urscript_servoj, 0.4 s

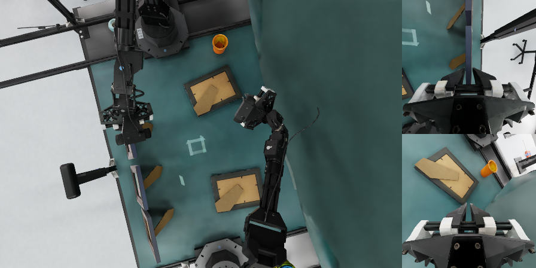R joints -32 41 -21 47 44 -115, 240 123 84, -18 70 -69, 62 62 47, 7. L joints -23 -7 29 -12 41 -19, -181 114 163, -31 -36 -88, -95 1 33, 20. Camera 36 2 940, 1 4 -100, 97 -26 0
servoj([-0.5509, 0.7186, -0.3580, 0.8234, 0.7676, -2.0019]) # right
rq_move(228) # right
servoj([-0.3951, -0.1237, 0.5012, -0.2097, 0.7221, -0.3253]) # left
rq_move(175) # left

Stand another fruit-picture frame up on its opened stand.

rq_move(231) # right
servoj([-0.3835, -0.1788, 0.4903, -0.2011, 0.7830, -0.3274]) # left
rq_move(52) # left
